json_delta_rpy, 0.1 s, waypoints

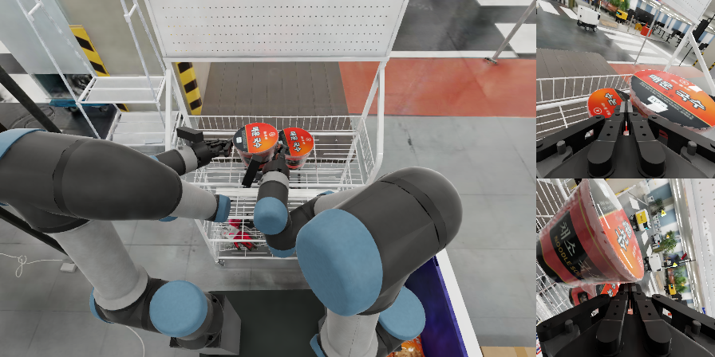R 437 19 1132, 95 -8 -31, 26 -34 90, 1. L 482 168 1110, 66 -66 -36, -56 -75 35, 1. Camera -112 37 1817, 54 2 -84, 1 -100 -1

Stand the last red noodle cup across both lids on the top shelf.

{"right": {"position": {"x": 13.6, "y": -8.3, "z": 3.1}, "rotation": {"roll": 1.0, "pitch": -1.3, "yaw": -0.3}, "grip": 0.00}, "left": {"position": {"x": 14.3, "y": -12.1, "z": 1.5}, "rotation": {"roll": -0.9, "pitch": 1.3, "yaw": 0.2}}}
